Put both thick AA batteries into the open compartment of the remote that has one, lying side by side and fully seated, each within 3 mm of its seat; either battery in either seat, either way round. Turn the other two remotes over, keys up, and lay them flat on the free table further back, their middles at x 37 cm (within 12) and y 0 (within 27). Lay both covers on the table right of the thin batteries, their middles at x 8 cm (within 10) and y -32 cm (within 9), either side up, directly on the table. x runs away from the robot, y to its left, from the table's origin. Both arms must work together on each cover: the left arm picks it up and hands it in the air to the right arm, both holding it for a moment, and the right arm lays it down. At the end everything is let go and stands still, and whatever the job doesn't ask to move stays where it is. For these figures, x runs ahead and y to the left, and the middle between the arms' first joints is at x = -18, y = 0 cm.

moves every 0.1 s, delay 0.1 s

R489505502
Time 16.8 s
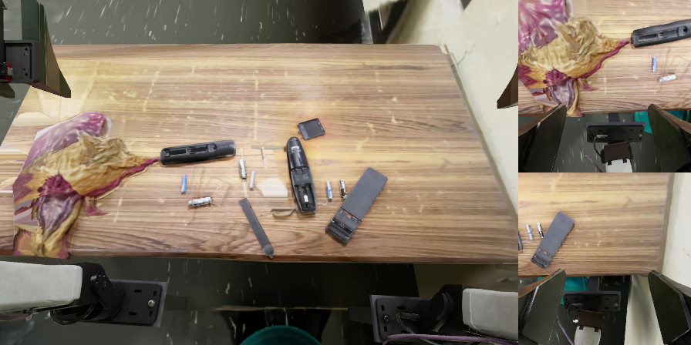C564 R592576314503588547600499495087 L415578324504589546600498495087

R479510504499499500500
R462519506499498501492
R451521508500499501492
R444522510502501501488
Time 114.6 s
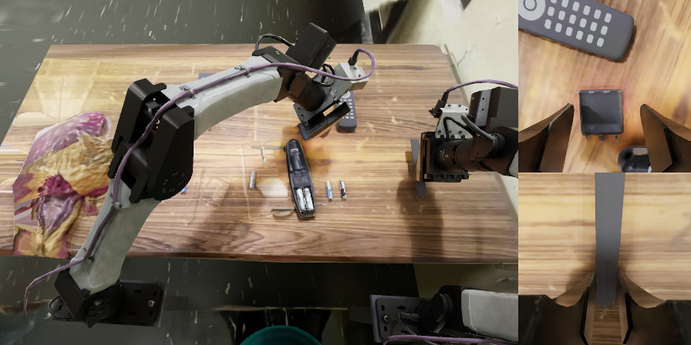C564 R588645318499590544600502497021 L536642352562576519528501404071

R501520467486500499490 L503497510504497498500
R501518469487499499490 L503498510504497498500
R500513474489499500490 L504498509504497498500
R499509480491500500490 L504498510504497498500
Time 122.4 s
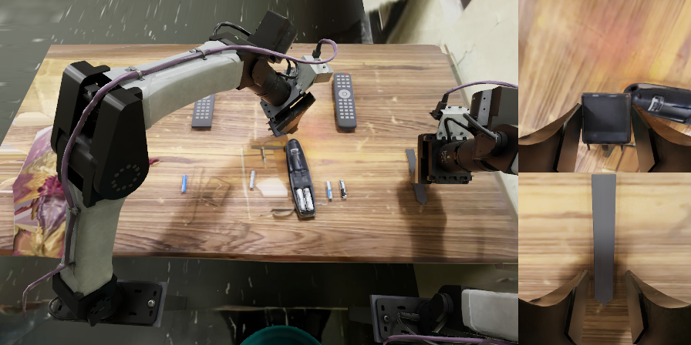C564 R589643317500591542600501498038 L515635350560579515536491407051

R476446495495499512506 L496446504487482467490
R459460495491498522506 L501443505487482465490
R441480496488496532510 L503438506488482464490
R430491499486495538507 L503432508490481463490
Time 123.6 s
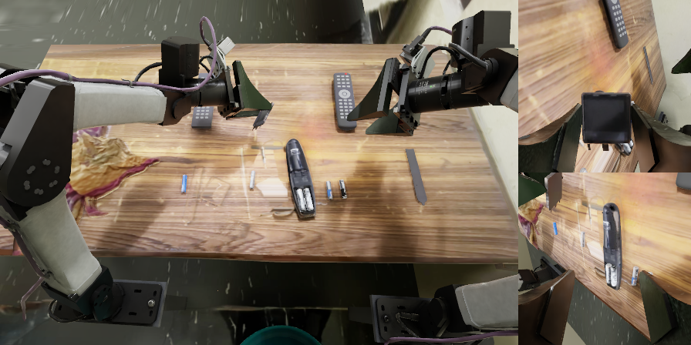C564 R542613337427558537563577503070 L500626354587534537545415472051

R429478525495496543511 L492425508494480464490
R430481523494495543507 L490425510495479465490
R434483522495495542509 L490427510495479466490
R438481522496495540506 L490430509496479467490
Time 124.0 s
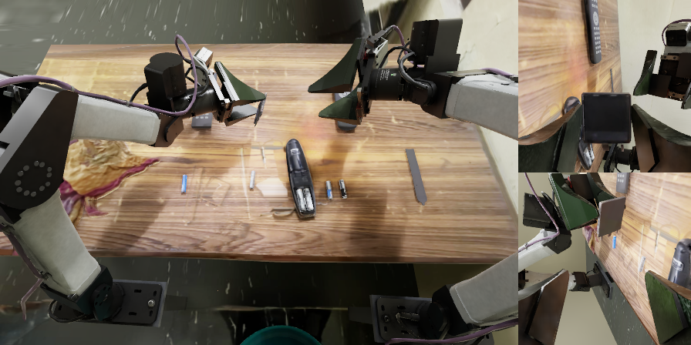C564 R523609345411531534534594502081 L497622354585522548528404494051

R449490516498496532505 L496442508500483472490
R456500510499497525500 L501453506504487477490
R469507503500498517500 L505463506507492483490
R482508502501500510500 L509475502508495487490
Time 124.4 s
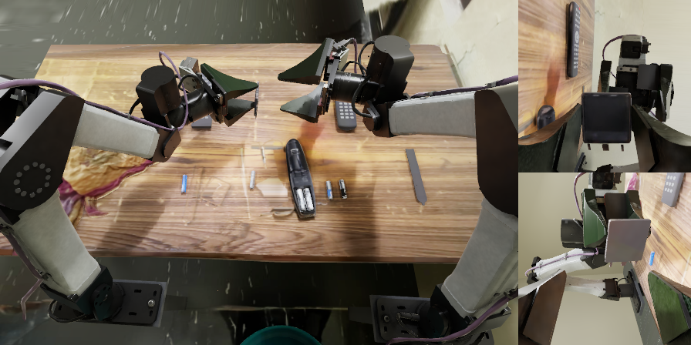C564 R506611350404505529505600499086 L495616356579510561508400505051

R493503503502502506500 L507480500507497491490
R497503504501503504500 L505477500507498492490
R497506503500503502500 L503470500508499493490
R497510503498503501500 L503469500508499493490
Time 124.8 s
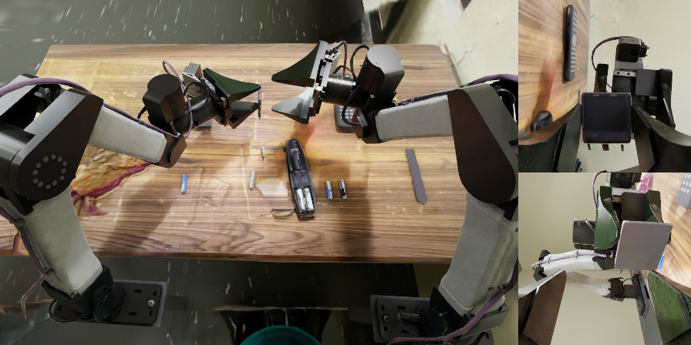C564 R505609350404499528500600503086 L496619357578508562506400506051

R497512503497503500500 L503471500508499494490
R497513504497503500500 L503471500508499494490
R497513504497503500500 L503472500507499494490
R497513504497503500500 L503472500507499494490
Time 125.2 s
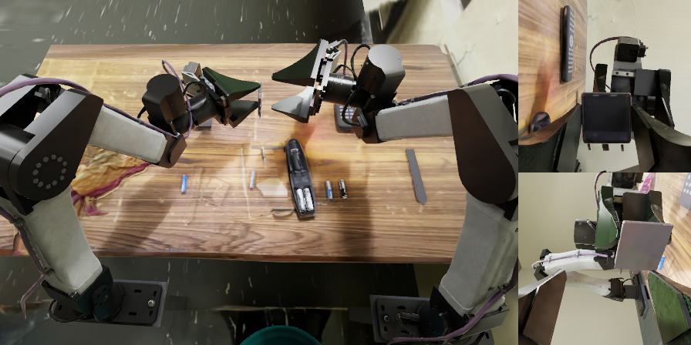C564 R505608350404499528500600504086 L496618357578508562505400506051

R497513504497503500500 L503473499507499495490
R497513503497503500500 L503473499507499495490
R498512503497502500500 L503473499507499495490
R499508502497501500500 L503473499507499494490
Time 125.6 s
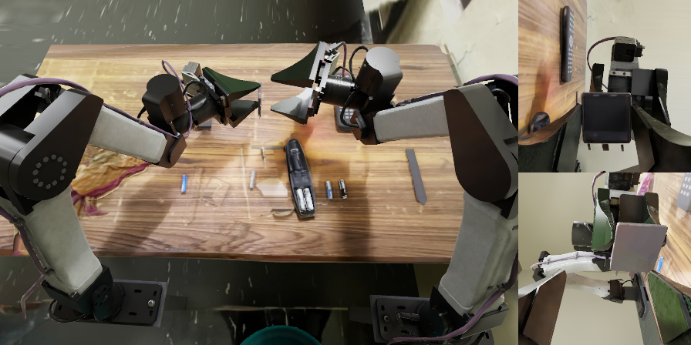C564 R504610351404499529500600503086 L496618357578508562505400506051

R500505501 L503473499507499494490
R500504501 L503473499507499495490
R500504501 L503473499507499495490
R500504501 L503474499507500495490
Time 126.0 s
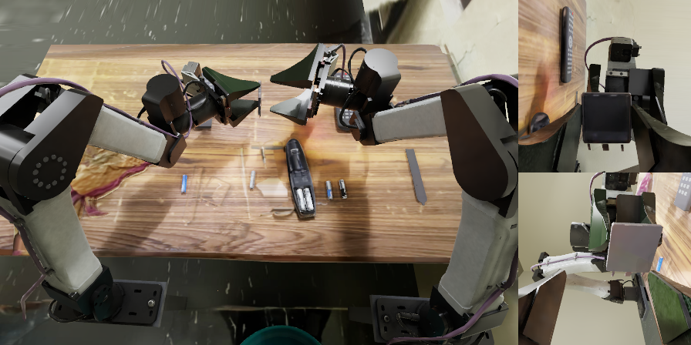C564 R504611351404499529499600501086 L496618357578507562505400506051

R500504501 L503474499507500495490
R500504501 L503473499507500495490
R500503501 L503474499507499495490
R500502500 L503474499507499495490
L503474499507500495490
L503474499507500495490
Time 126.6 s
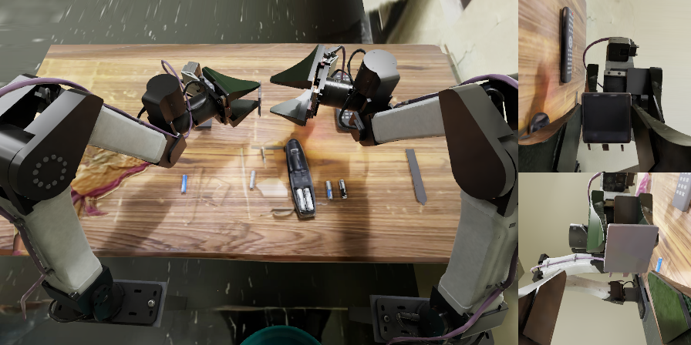C564 R504611351405499530499600501086 L496618357578507562505400506051

L503474499507500495490
L503473499507499495490
L503474499507499495490
L503475499506500495490
L503476498506500495490
L503476498506500495490
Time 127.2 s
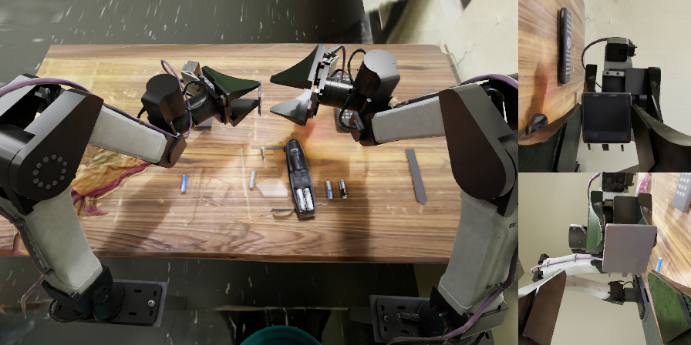C564 R504611351405499530499600501086 L496617357578506563504400505051

L503477498506500496490
L503478498505500496490
L503478498505500496490
L503478498505500496490
R500504500 L504488498502501497490
R500506501 L504495497499501499490
R500507501 L505499497498501499490
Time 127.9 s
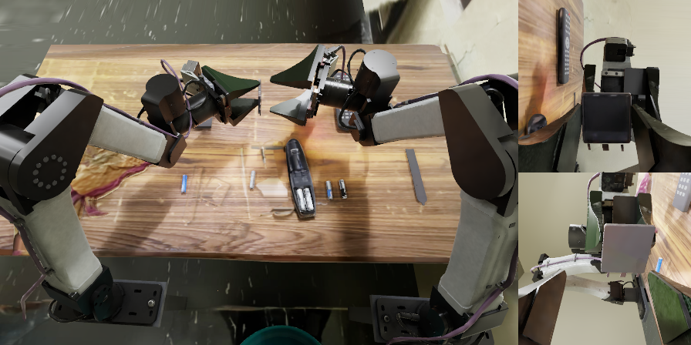C564 R504612351405499530499600501086 L496617357578506563504400504051

R499511501498500499500 L504499497
R500511501498500499500 L504497497
R500509501 L504494497
R498506499 L506492496500501498490
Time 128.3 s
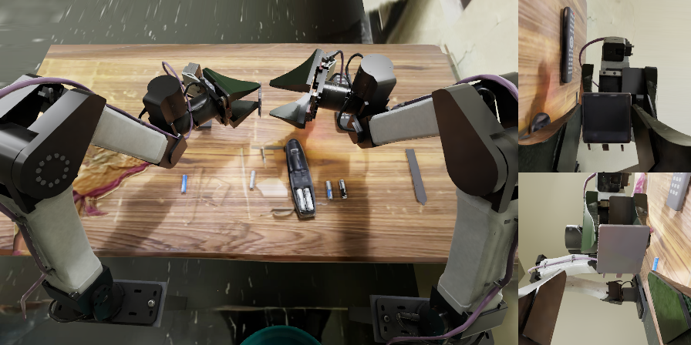C564 R504615351405501530500600498086 L496619357578507562504400506051

R496502498500499500500 L508492494500502498490
R494500496 L510492493
R493500495500498500500 L510492493500503498490
R494501496 L510492493500503498490
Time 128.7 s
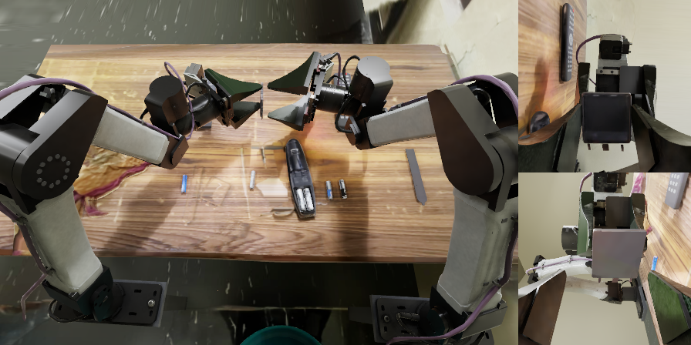C564 R502616350404501529500600498086 L498619356579507561504400506051

R494501496500498500500 L510492493
R497501498 L508492494
R498501499 L507491495
L504491497
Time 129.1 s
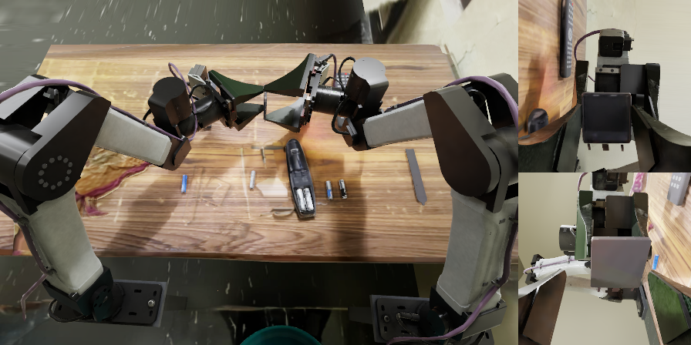C564 R501616349404501527500600498086 L499619354580507560505400506051

L504491498
L504491498
L503491498
L504491498
L504491498
L504491498
L503491498
L503491498
L503492498
L503492498
L503492498
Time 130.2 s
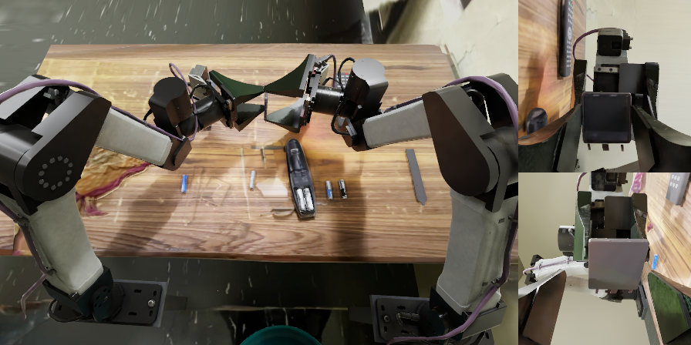C564 R501616349404501527500600498086 L500619354580508560504400507051

L503492498
L502492499
L502492499
L500492500
L500492500
